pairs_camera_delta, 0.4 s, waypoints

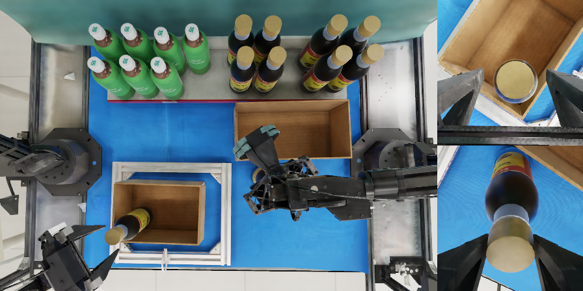R 126 84 642, 1 6 100, 83 -55 3, 35. L -239 204 594, 52 -26 82, 53 84 -7, 53. Camera 870, -2 -6 -100

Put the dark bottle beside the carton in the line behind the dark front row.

R: position x=+0 y=-3 z=-54 rotation rx=+0.0 ry=+0.5 rz=+0.0 grip=-35 | L: position x=+0 y=+0 z=+0 rotation rx=+0.0 ry=+0.0 rz=+0.1 grip=+1
